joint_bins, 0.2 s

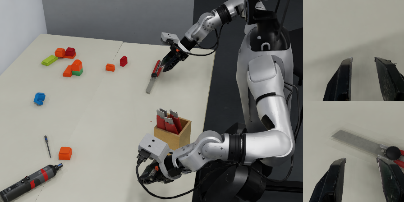R joints -35 -88 50 -12 90 22 0, 309 -206 74, 62 34 -70, 40 -91 -9, 32. L joints 14 66 23 -9 -51 42 -27, 259 322 75, 71 -18 -69, -24 -97 1, 24. Camera 87 1010 819, 17 -79 -59, -98 -21 0

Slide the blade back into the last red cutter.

122 131 128 136 129 139 124 97 128 128 128 128 128 128 128 75
